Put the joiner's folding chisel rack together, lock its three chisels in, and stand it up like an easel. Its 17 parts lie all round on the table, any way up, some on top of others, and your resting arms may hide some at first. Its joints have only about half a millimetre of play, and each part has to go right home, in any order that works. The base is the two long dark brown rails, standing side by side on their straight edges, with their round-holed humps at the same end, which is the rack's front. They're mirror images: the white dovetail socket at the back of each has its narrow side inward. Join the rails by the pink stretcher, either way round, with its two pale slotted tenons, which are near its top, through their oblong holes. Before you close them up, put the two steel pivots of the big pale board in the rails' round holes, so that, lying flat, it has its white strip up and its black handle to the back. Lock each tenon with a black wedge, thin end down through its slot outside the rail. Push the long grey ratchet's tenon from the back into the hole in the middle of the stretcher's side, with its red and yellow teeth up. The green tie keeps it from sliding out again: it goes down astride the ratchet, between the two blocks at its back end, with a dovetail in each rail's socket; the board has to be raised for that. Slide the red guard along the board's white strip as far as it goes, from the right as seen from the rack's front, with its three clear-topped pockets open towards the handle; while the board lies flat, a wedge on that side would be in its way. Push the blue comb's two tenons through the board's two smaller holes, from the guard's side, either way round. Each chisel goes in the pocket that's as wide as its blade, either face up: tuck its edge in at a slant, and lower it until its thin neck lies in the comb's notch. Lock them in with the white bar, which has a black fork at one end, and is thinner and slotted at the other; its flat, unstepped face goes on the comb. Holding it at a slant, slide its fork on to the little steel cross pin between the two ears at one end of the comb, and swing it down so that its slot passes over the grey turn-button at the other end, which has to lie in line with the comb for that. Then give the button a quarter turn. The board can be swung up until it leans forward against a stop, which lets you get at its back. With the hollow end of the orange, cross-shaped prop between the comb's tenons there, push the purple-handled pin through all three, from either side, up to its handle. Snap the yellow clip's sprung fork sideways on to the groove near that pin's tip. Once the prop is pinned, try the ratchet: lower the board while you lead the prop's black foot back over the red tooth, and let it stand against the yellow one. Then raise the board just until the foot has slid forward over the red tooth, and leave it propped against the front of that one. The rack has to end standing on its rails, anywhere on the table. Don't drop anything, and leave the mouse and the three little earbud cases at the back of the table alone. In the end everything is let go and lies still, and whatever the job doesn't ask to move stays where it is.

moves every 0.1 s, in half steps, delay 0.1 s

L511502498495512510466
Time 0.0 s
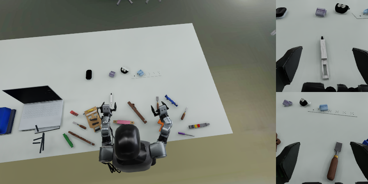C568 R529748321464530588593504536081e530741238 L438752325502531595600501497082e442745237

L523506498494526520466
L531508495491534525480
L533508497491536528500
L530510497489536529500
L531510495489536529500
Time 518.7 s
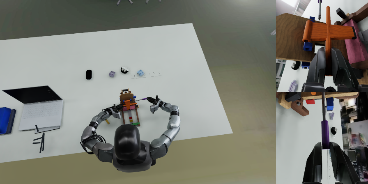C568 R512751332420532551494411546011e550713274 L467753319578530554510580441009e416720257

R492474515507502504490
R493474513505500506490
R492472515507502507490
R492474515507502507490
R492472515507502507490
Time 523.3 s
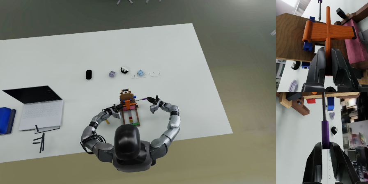C568 R512751332420532551493411546011e550713274 L467753319578530554510580441009e416720257

R492460521511502509490 L503506503496498498492
R489458524511502509490 L503506503497496497492
R489458524511502509490 L503506503497496497492
R492458524511502509490 L504506502
R491464520510502507490 L504504502
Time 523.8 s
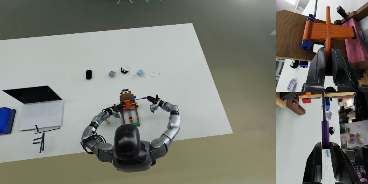C568 R512749334420530552495410543011e550713274 L467754320577531556512579440009e416721257

R491466517508502509490
R494468517508502506490
R494472514507502507490
R494472514507502507490 L504500499
R494472514507502507490 L504498499
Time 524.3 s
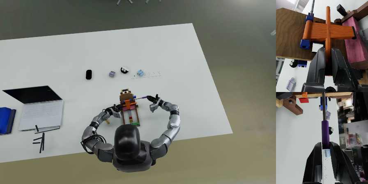C568 R512748334420529552495410542011e549712275 L467754320577531556512579440009e417721257

R494472514507502507490 L504498499
R494472514507502507490 L503498497
R494472514507502507490 L503498497
R494472514507502507490 L504498499
R497472514507502507490
R497472514507502507490
R497474514507502507490
R494474514507502507490
R493474513505502506490
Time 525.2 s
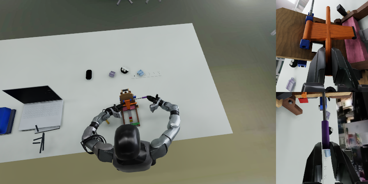C568 R512748334420529553495409542011e549712275 L467755320577531556513579440009e417721257

R491472514507500507490
R491472514507502507490
R495472515507502507490
R497472514507502504490
R494472514505502506490
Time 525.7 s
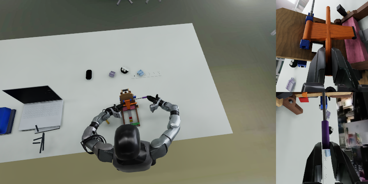C568 R512748334420529552495410542011e550712274 L467755320577531556513579440009e417721257

R494470514507502507490
R492470515507502507490
R494472514507502507490
R494472514507502507490
R491472514507502507490
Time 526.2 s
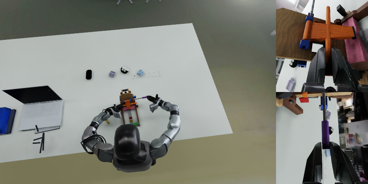C568 R512748334420529552494410542011e550712274 L467755320577531556513579440009e417721257

R487472512507502507490
R484472512507502507490
R484470512507502507490
R483470514507502507490
R484470512507502507490
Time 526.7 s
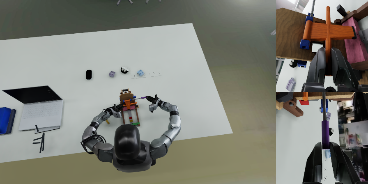C568 R510748334420529552494409542011e551712273 L467755320577531556513579440009e417721257

R484470512507502507490
R484470512505502506490
R487472512505502506490
R490472512504502507490
R493474513505502509490
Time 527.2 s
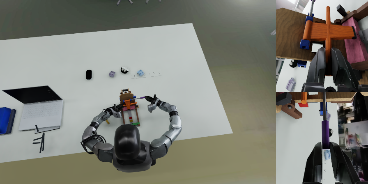C568 R508748333420530552494409541011e552712273 L467755320577531556513579440009e417721257

R494474514505502509490
R495474513505502509490
R495474513505502506490
R494472514505502506490
R494472514507502507490
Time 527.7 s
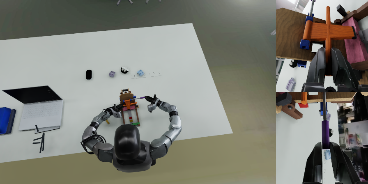C568 R508748333420530552494409542011e552712273 L467755320577531556513579440009e417721257

R494472514505502509490
R494472514505502509490
R494472514507502507490
R494472514507502507490
R494472514507502507490
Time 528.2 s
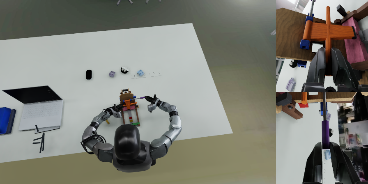C568 R508748333420529553494409542011e552712272 L467755320577531556513579440009e417721257

R490472512505502506490
R484472509505502506490 L500498500
R481472509505502506490
R480472511505502509490
R480472511505502509490
R480472511504502507490
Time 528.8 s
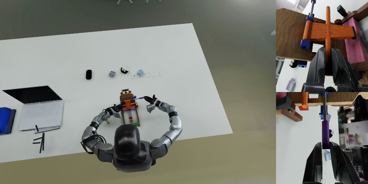C568 R506748333420530553494409542011e553712272 L467754320577530556513579440009e417721257

R477472511504502507490
R477470511504502507490
R478470509507502507490
R478470509507502507490
R483470511505502509490
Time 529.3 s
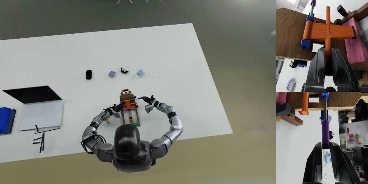C568 R503748332421530553493409542011e553712271 L467754320577530556513579440009e417721257

R487470512505502509490
R490470512505502509490
R490470512505502509490
R490472512504500507490
R491470514504500507490
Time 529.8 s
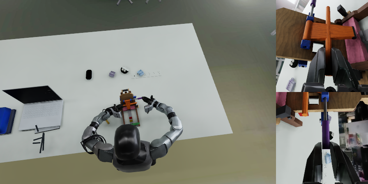C568 R502748332421530553493409542011e553712271 L467754320577530556513579440009e417721257

R491470514505502509490
R491470514505502509490
R491470514505502509490
R491470514505502509490
R491470514505502509490
